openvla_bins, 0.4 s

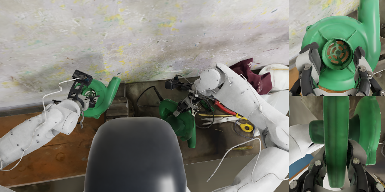R 146 74 1049, -49 59 64, 60 -31 74, 32. L -232 -8 1005, 18 -34 92, 93 37 -5, 63. Camera 1208, -1 -39 -92

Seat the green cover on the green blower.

133 132 143 103 109 176 1 128 128 128 128 128 128 47
